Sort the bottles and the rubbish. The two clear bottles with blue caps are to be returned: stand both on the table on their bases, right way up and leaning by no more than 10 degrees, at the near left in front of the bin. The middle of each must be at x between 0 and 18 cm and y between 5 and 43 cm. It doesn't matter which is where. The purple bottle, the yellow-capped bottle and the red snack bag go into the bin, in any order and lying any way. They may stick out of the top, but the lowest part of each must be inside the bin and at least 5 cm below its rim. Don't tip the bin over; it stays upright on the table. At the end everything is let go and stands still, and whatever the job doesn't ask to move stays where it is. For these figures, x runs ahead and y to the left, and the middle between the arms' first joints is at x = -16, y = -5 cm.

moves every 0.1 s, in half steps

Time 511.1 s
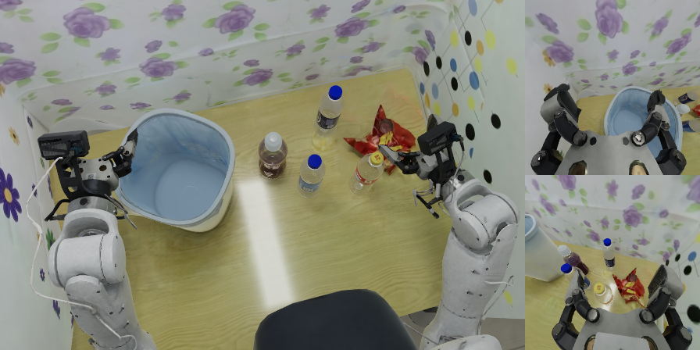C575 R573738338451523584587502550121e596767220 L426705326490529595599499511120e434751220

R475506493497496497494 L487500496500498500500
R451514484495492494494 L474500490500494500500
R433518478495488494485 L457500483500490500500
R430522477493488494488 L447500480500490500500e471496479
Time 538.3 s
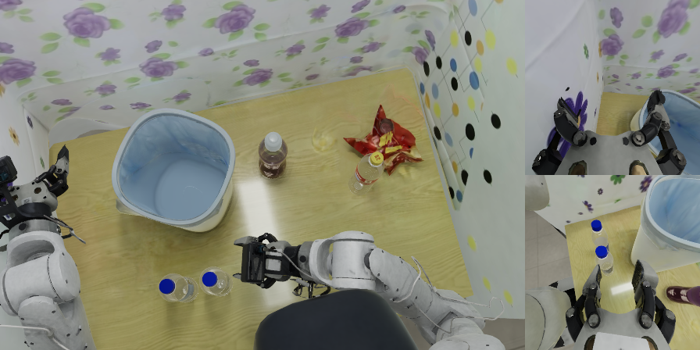C575 R485749272411546508508498600059e598764236 L394705315469529591595499532120e418747206

R533496545500510500500
R533496543500510500506e531488509
R539496551499510502506e535486508
R547498566500514500500
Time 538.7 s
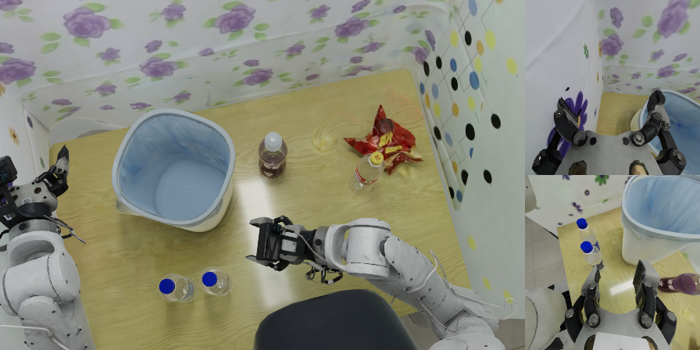C575 R492748281412545514515499599064e604762237 L394705315469529591595499532120e418747206

R534500547500510500500
R536500542499510502500
R547500547499512502500
R557502556499516502500
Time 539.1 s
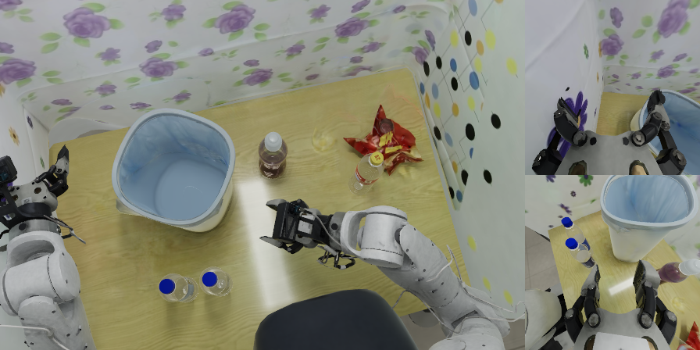C575 R500747291412543521523499597064e609760236 L394705315469529591595499532120e418747206

R539502538499512502500
R542504535498512499500
R553502540496516499500
R563502550497522497500
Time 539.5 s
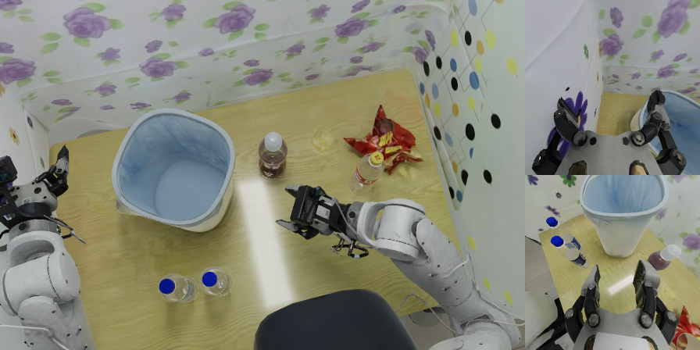C575 R510747299415544529533500594064e613759234 L394705315469529591595499532120e418747206

R540502528499514498500
R541502524499514498500
R554502530497522497500
R566504538497528495500
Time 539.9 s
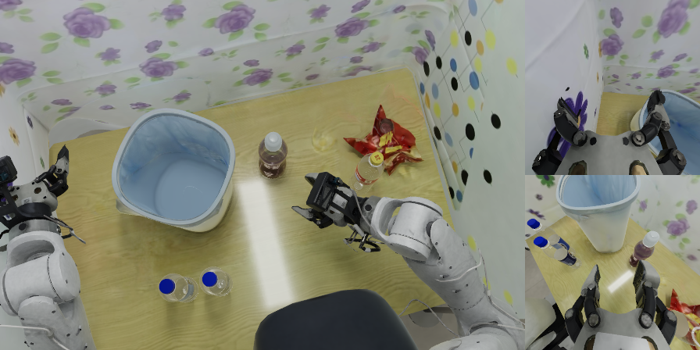C575 R520748306421546540545501589064e617757231 L394705315469529591595499532120e418747206

R540504520499516496500
R542504519497514497505
R557504527495520496505
R572504533497524495500
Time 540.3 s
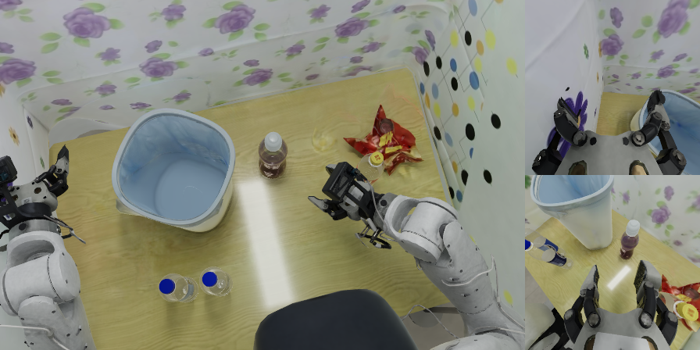C575 R530748311427549549557502582068e619757227 L394705315469529591595499532120e418747206

R548502520499516496500
R551504519497516495500e503500484
R560504524497520497500
R571504529497524497500
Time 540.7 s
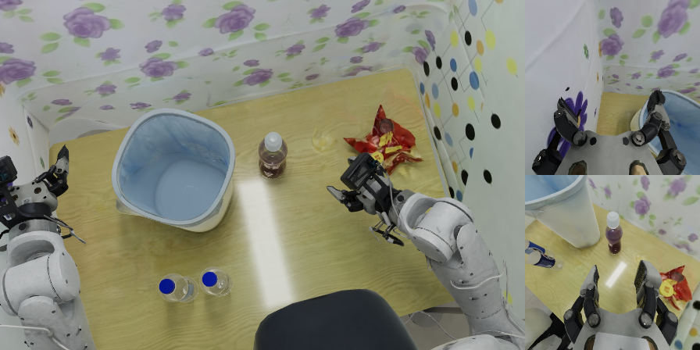C575 R541749316436551557567501574068e620756224 L394705315469529591595499532120e418747206

R551504517497516497500
R551504517497518497500
R561506520497522495500
R563504520497522495500
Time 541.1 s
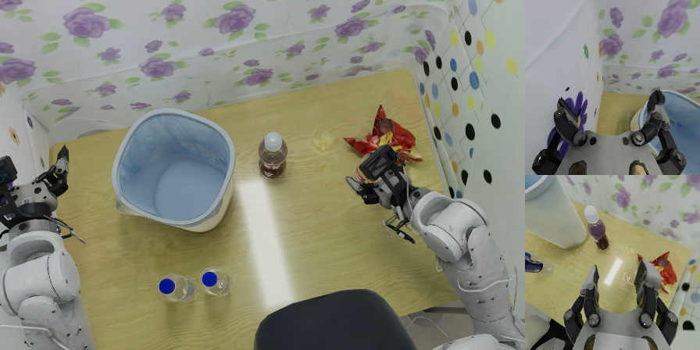C575 R553750320446554564576501564068e622755221 L394705315469529591595499532120e418747206

R546504513497516497500e517488490
R538502511499514498500e519486493
R535504510499512498500
R531504509499510498500
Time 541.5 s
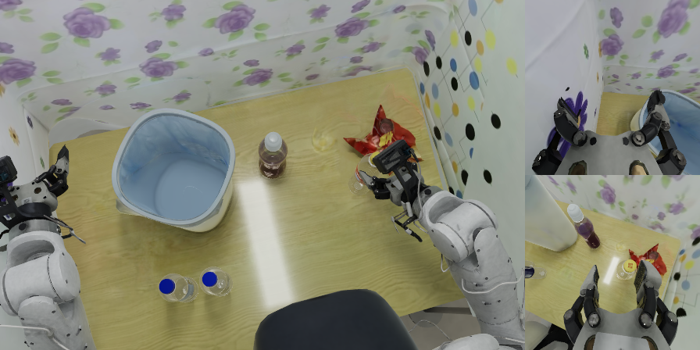C575 R560750322452556568582500557068e624754220 L394705315469529591595499532120e418747206

R525502507499508498500
R521502506498508499500
R517502507498506499500
R517504505498506499500e516486501
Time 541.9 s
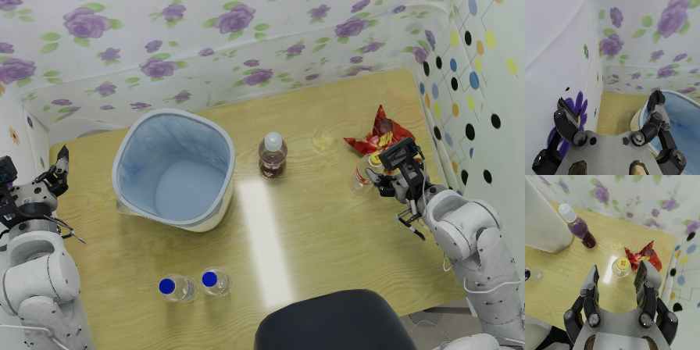C575 R563750323456556570585500553068e624754219 L394705315469529591595499532120e418747206

R517502505499506498500e519484499
R517504505499506498500
R512502503
R506502502
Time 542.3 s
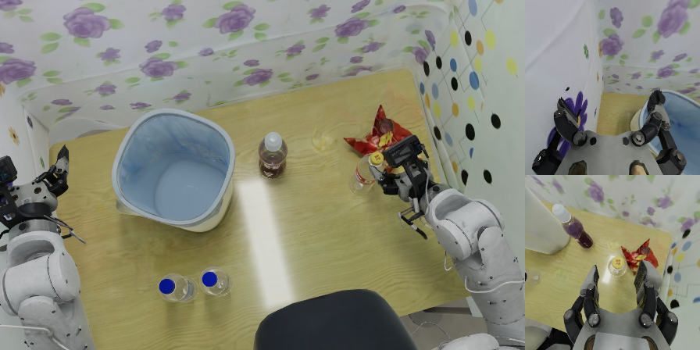C575 R566751324458557571586500551068e626752219 L394705315469529591595499532120e418747206

hold
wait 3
R497526510498502499492
R492548521498502499492
R488558521498500499484
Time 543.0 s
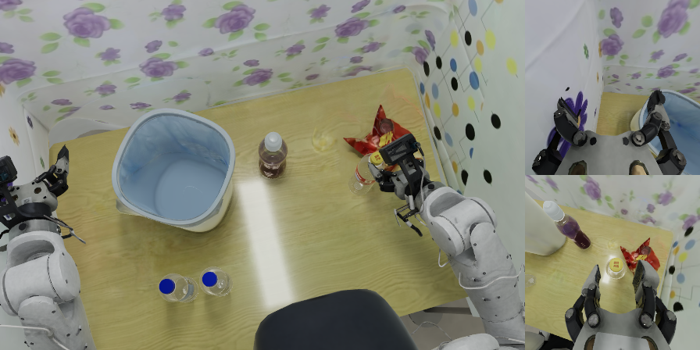C575 R566755326460557571587500550062e626752219 L394705315469529591595499532120e418747206

R488550519498498499488
R490530512498498499493
R494510505500500500463
R498500501502500501464
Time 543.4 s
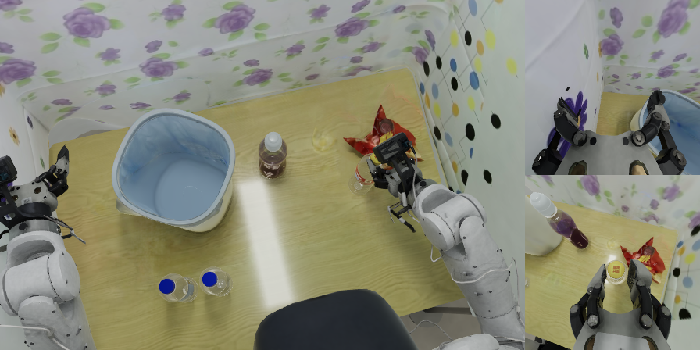C575 R564762329460558571587500550035e625753220 L394705315469529591595499532120e418747206

R498500499500500500476
R498500499500500500484
R498500499500500500484
R498500499500500500484
R498490499
R498480499
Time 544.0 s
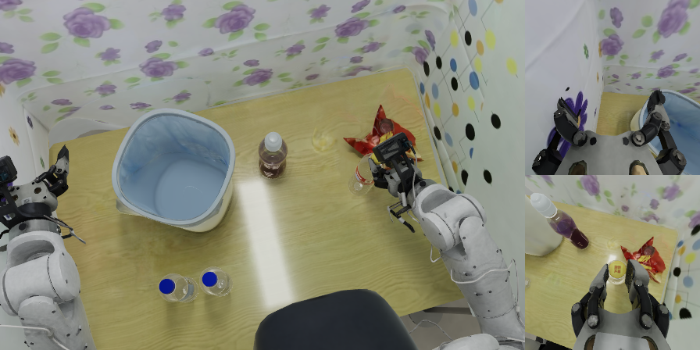C575 R564762329460558571587500550031e625753220 L394705315469529591595499532120e418747206

R500456500
R501436502
R501452504
R501478504
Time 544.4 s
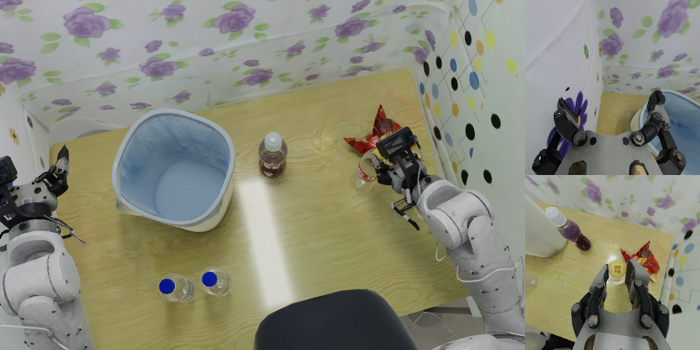C575 R564753329460558571587500550031e625752225 L394705315469529591595499532120e418747206

hold
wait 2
R485468502505496504490
R470440504510492507490
R456412508516490511490
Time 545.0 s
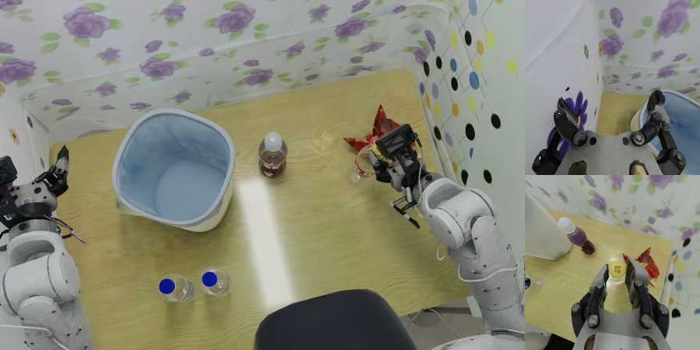C575 R560745329455553572585501553031e625752228 L394705315469529591595499532120e418747206

R447398510517488513490
R441390510519486514490
R441390508521486512490
R441390508519488512490e493478567
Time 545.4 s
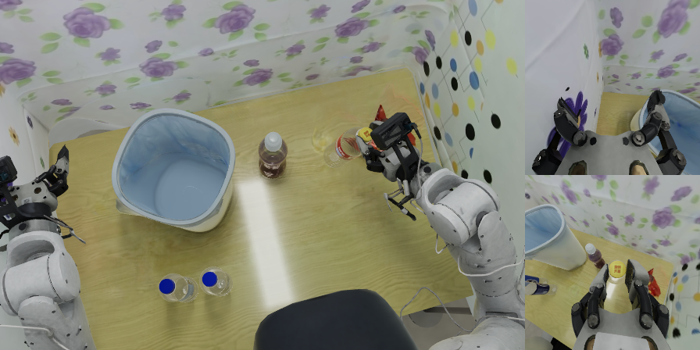C575 R549724331444540573580502560031e622751240 L394705315469529591595499532120e418747206

R441388508519488514490e489474572
R438392507519486514490
R434396504519486514490
R424402497521486514490
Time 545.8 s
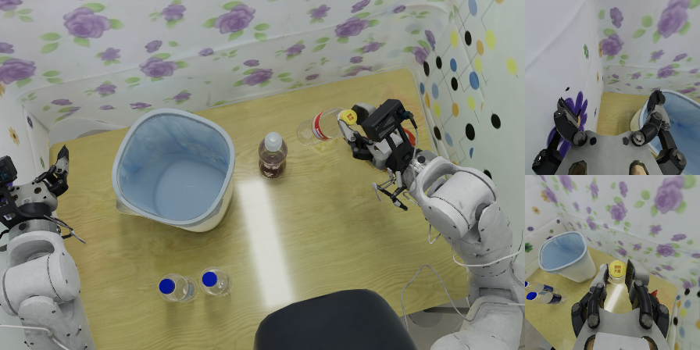C575 R536703332434524572574501567031e617746254 L394705315469529591595499532120e418747206

R417406492520486516490
R406422485515480513490
R399430481512474508490
R409450477506474502490
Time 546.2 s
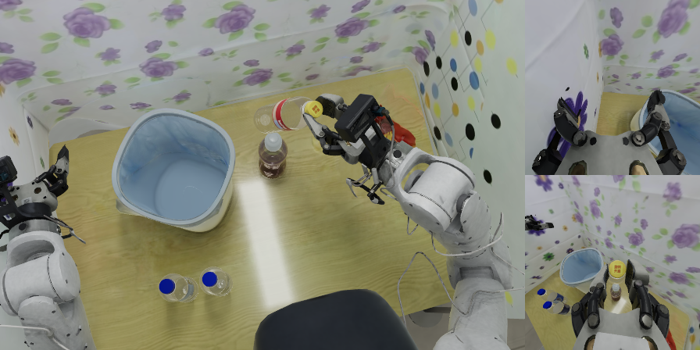C575 R518688329423512563563499577031e607743265 L394705315469529591595499532120e418747206

R423466478501476498490
R429474479499476498490
R452482486501484498490
R453490484501484498490
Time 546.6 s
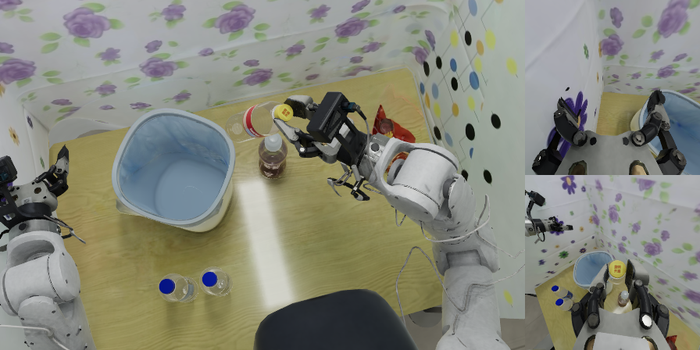C575 R505684325415514551552498586031e599739273 L394705315469529591595499532120e418747206

R440494478499480498490
R428494475499478498490
R449494483499486498490
R449498481499486498490
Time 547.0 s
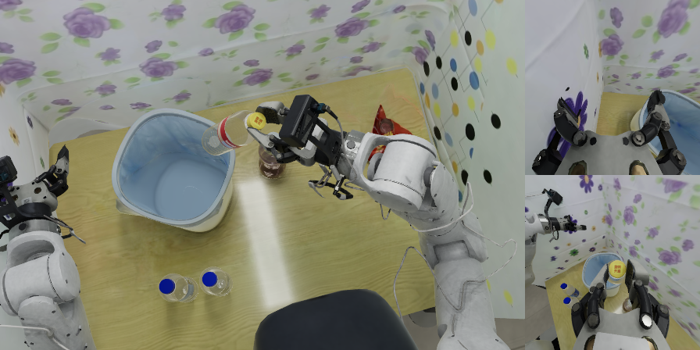C575 R494683320410515540541498591031e592737276 L394705315469529591595499532120e418747206

R438498476499482498490
R427500470499480498490
R451498482500486500490
R451506482498484499490
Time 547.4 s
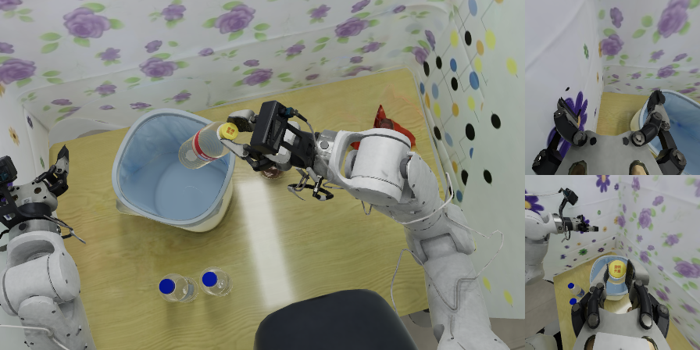C575 R484682316406517531531498595031e586735279 L394705315469529591595499532120e418747206

R439514480499480498490
R428518475499478496490
R451512484499486498490
R457524490497490495490
